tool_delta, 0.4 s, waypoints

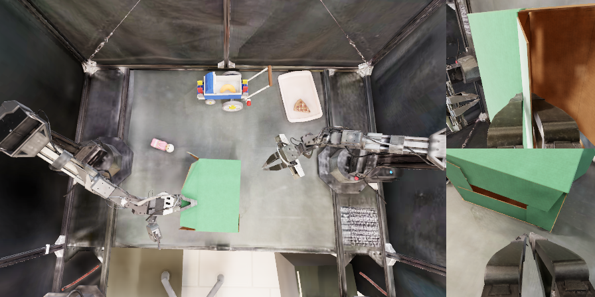R 141 846 116, -75 57 -34, -40 2 92, 0. L -101 841 -4, 80 59 -6, -59 81 6, 3. Camera 987, -1 98 21, 100 1 0

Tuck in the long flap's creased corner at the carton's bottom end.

R496500496498499500500 L498500501500499500497
